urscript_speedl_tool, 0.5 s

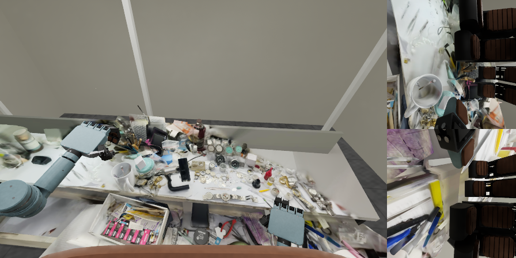R 364 710 310, 38 87 32, -66 50 -57, 6, tips -72 -82 99, -69 -98 103, -44 -102 97, -14 -81 62, 5 -92 52. L -327 453 450, -2 97 25, -10 -25 96, 36, tips -73 78 104, -75 121 111, -53 135 111, -12 83 61, 8 92 53. Base. Camera 698, 0 63 78, 100 1 0

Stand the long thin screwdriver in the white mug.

speedl(in_tool([-0.002, -0.056, -0.105, 0.00, 0.03, -0.01]), a=5) # right
rq_move(248) # right
set_thumb([0.000, 0.000, 0.000]) # right
set_index([0.000, 0.000, 0.000]) # right
set_middle([0.000, 0.000, 0.000]) # right
set_ring([0.000, 0.000, 0.000]) # right
set_little([0.000, 0.000, 0.000]) # right
speedl(in_tool([0.000, 0.000, 0.000, 0.00, 0.00, 0.00]), a=5) # left
rq_move(192) # left
set_thumb([0.000, 0.000, 0.000]) # left
set_index([0.000, 0.000, 0.000]) # left
set_middle([0.000, 0.000, 0.000]) # left
set_ring([0.000, 0.000, 0.000]) # left
set_little([0.000, 0.000, 0.000]) # left
set_base([0.000, 0.000, 0.000])
